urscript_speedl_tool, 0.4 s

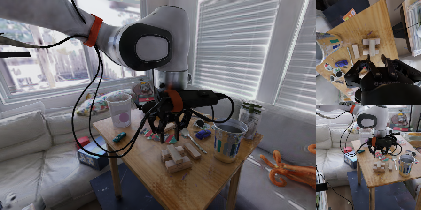R 29 272 380, -1 100 1, -96 -1 -27, 47. Camera 355, -1 38 92, 100 3 0

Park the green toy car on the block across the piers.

speedl(in_tool([-0.098, 0.102, -0.001, -0.01, -0.01, 0.38]), a=5)
rq_move(120)
